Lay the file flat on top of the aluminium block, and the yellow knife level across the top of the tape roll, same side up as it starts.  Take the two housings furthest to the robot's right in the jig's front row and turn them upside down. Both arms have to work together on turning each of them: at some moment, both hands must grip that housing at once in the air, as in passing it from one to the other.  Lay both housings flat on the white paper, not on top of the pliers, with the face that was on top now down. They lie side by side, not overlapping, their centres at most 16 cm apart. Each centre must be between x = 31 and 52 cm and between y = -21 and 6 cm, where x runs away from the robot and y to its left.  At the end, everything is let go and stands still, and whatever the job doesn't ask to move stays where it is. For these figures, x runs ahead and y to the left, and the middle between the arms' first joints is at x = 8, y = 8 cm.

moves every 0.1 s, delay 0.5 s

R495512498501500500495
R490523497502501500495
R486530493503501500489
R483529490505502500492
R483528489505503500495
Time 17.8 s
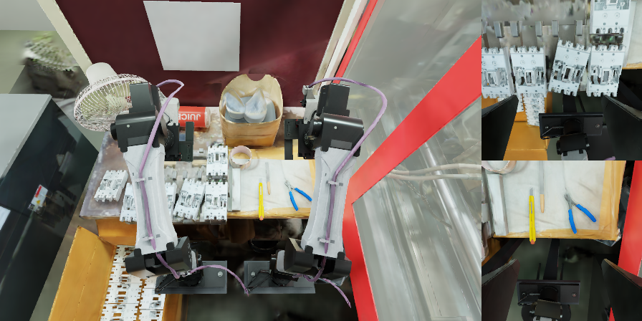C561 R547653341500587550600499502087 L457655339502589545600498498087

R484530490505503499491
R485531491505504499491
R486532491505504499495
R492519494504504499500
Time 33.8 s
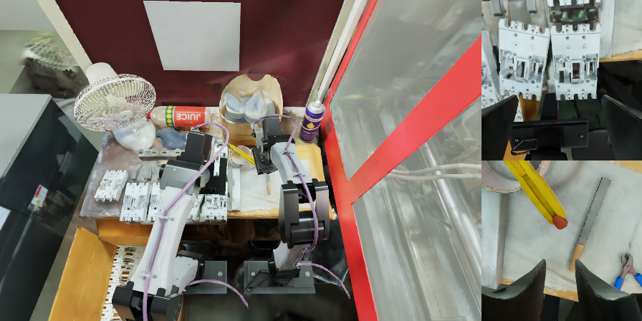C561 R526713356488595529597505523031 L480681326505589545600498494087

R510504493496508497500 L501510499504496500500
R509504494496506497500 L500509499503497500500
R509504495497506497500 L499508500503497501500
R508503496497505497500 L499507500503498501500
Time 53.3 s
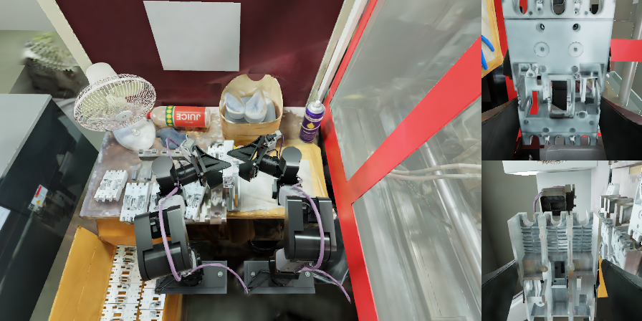C561 R494678351410503544501600494086 L496677342590501543500400502073

R500500501500500500460
R500500501500500500460
hold
hold
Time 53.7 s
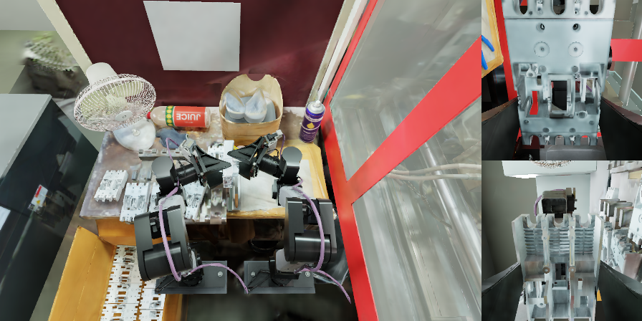C561 R494678352411503545501600495073 L496677342590501543500400502073

hold
hold
L500500500500500500515
L500500500500500500515
L500500500500500500513
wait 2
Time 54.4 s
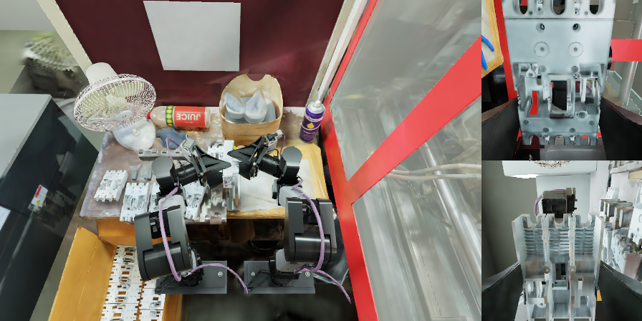C561 R494678352411503545501600495073 L496677342590501543500400502073

hold
R512501500500500499490 L489501500500497502500
R523502500500500497490 L477501500501495504500
R528505499500499489490 L473501498506496513500
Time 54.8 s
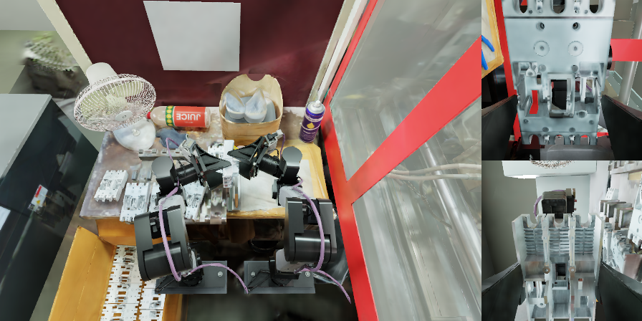C561 R494678352411503546501600496073 L496677342590501543500400502086

R526504497504496482490 L474499496514501522500
R522495495517493476490 L478499494530506532500
R521491497526490473490 L476503495533509537500
R522496500527490471490 L473510496531509540500
R524502503525491470490 L470517498528510542500
R525506505522492470490 L469520500526510542500
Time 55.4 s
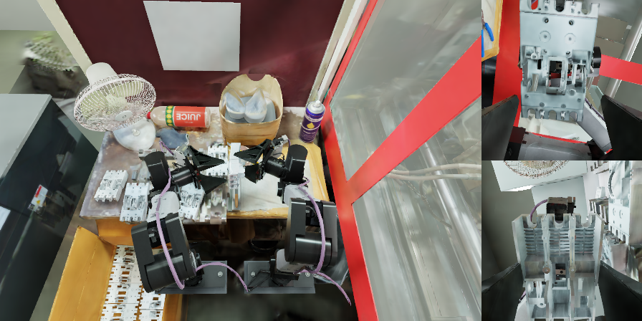C561 R502685351413522545510595472073 L490679341588513545501403525086

R526509506517493470490 L470522501521509539500
R527512506513494471490 L472521499513507534500
R527514506510495471490 L473518497508505531500
R528515505507496472490 L474515496506504530500
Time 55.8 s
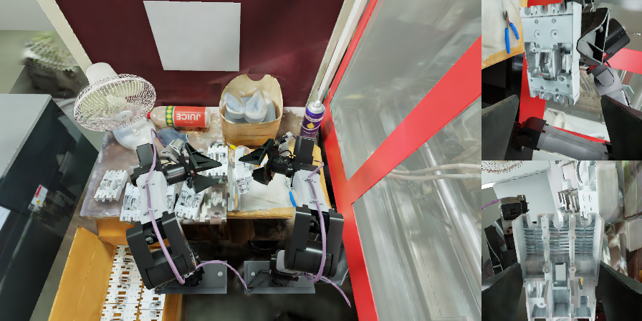C561 R508686348418541540537591482073 L484678339585532543532406507086

R527515504505496472490 L476512495505503530500
R527514504504496472490 L478511493505503529500
R526514503503496472490 L479511493504503529500
R525514502502497473490 L481512493504503529500
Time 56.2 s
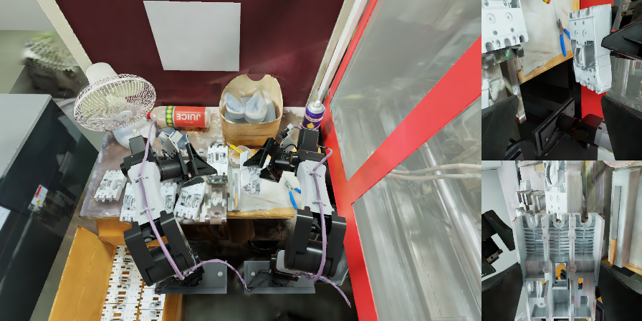C561 R515690348431561539564577493073 L477684339573553542562422490086

R525514502501497473490 L482514493504502529500
R526513501501498472490 L483517491503502528500
R527511501501498472490 L485522487501501527500
R528511501501498472490 L485524487499500527500
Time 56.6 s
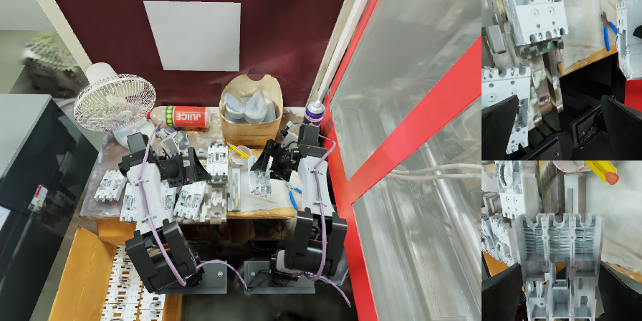C561 R522695348447576538581558496073 L471687337559569543580441485086

R528512501501498472490 L486524486499500527500
R526519501501499474490 L487521488499499523500
R524528501500499477490 L488519489499498519500
R517537496498500484490 L489515491499498512500
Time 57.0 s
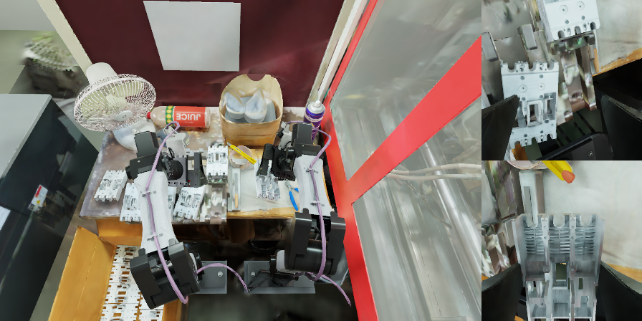C561 R528700347469588536594533499073 L467689337538580547592469477086

R512540494496500490490 L492511492498498507500
R507533493496501495490 L495508494498498503500
R504527494496500498490 L498507495
R501523496497500499490 L499507495
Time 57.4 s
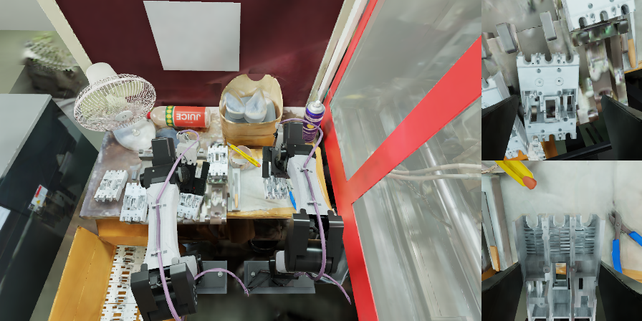C561 R535704349491592539600508503073 L465694335519586548596493474086

R501522496497500500490 L500507495
R500521494496500500490 L500505496
R500518494496500500490 L500502498
R500516494
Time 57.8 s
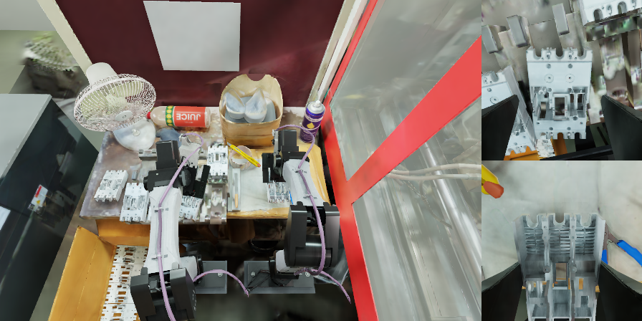C561 R537714349498592538600501503073 L463695334514587548597498475086

R500516494
R500517494
R500517494
R500514493
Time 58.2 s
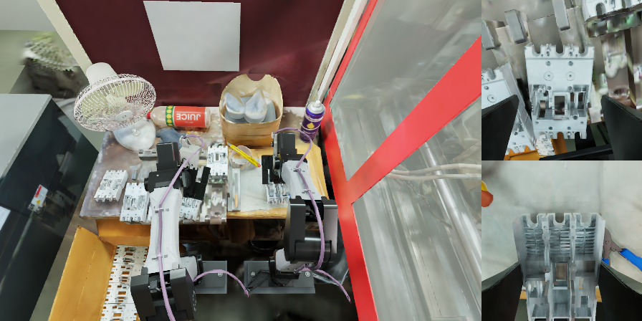C561 R537718350499593538600500503073 L463697333513587547597498476086

R500510493
R500508493
R500508494
R500508494
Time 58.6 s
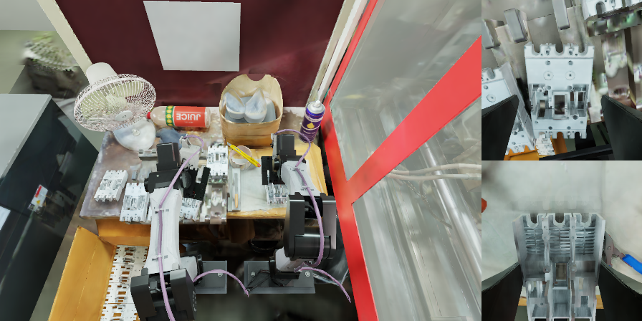C561 R537721351499593538600500503073 L463697333513587547597498476086

R500508494
R500506494
R500504497
hold
hold
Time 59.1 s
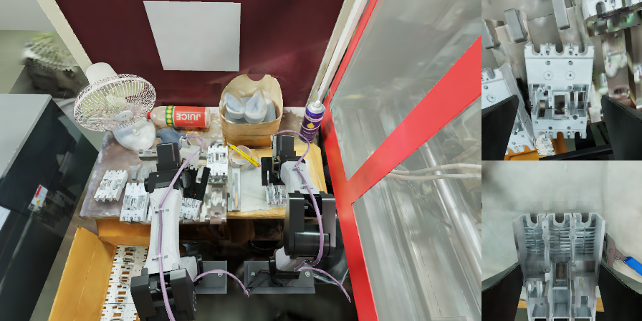C561 R537722350499593537600500503073 L463697333513587547597498476086

hold
hold
hold
R500500500500500500514 L501510500
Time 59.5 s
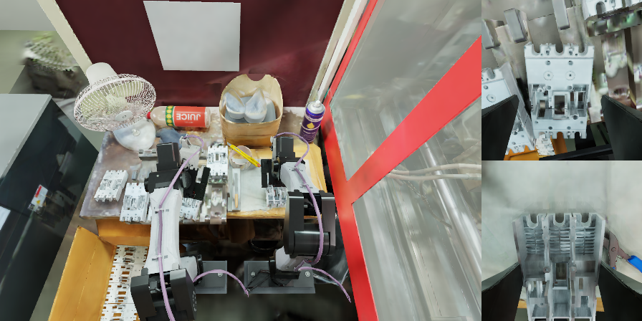C561 R537724349498594535600501503073 L463697333513587547597498476086

R500500500500500500508 L502519500
R500500500500500500506 L502524498
L502523497
R500492499 L502521498
R500485500 L501520498
R500475501 L501514498499501500495
R500464507504500500500 L501508498499501500495
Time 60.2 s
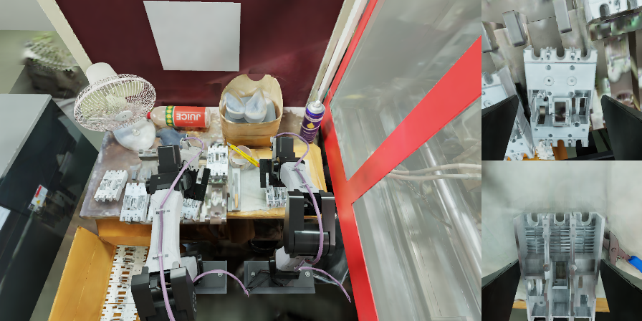C561 R537724349498594535600501503081 L463702333513587548597498476086

R500452514507500500500 L501504499
R500446515508500500500 L501502500
R500457514508500500500 L501502500499500500460
R500470512508500500500 L501502500499500500460
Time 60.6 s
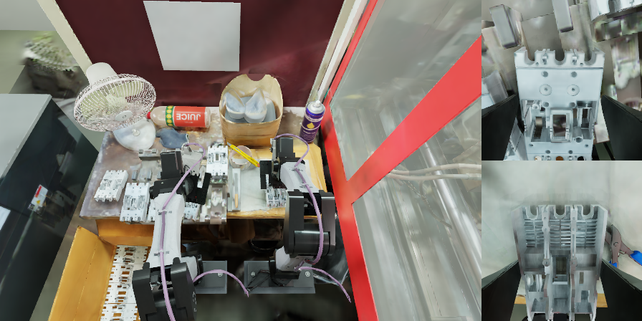C561 R537724346498595530600501503081 L463707333513586549597499476085

R500481508505500500500 L501502500499501500460
R500484506504500500500 L501502500499501500460
R500484507505500500500 L501502500499501500460
R500484508505500500500 L501492500
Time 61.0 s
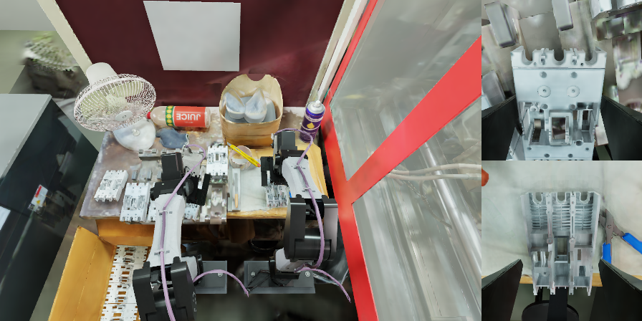C561 R537714347498595531600501503081 L463708333513587548597499476073

R500485507505500500500 L500484500
R500489505503500500500 L500480501
R500495501 L499475506
L498474509504500501490
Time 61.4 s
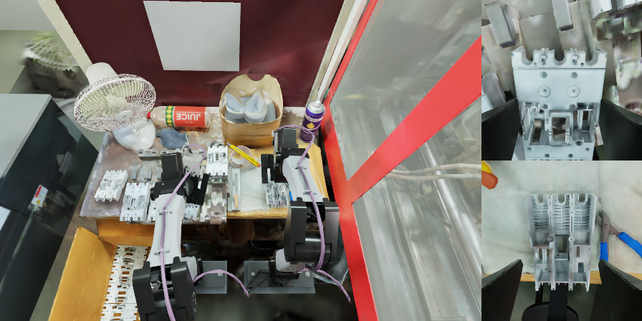C561 R537713347498595532600501503081 L463708333513587548597499476073

L498475508504500501490
L498477507503500501490
L498478507503500501490
L498478508504500501490
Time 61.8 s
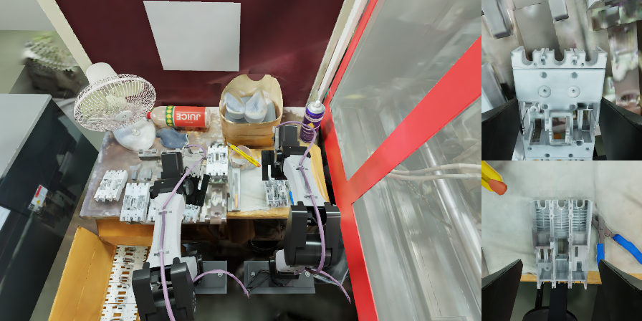C561 R537709349499593536600500503081 L464706331514588545597497476073

L497479507504500501490
L497480506503500501490
L497482506503500501490
L497485506503500501490
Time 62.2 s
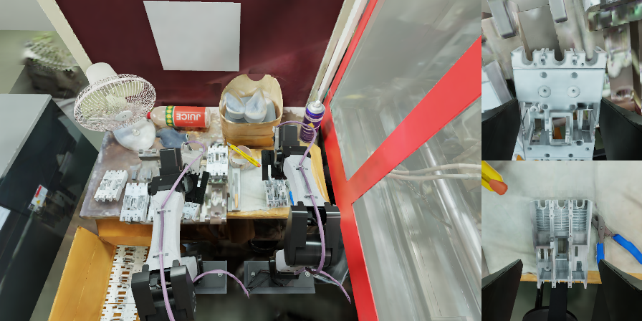C561 R537709349499593536600501503081 L464702331514588545597497476073

L498488506503500501490
L498489505
L498489505
L498489505
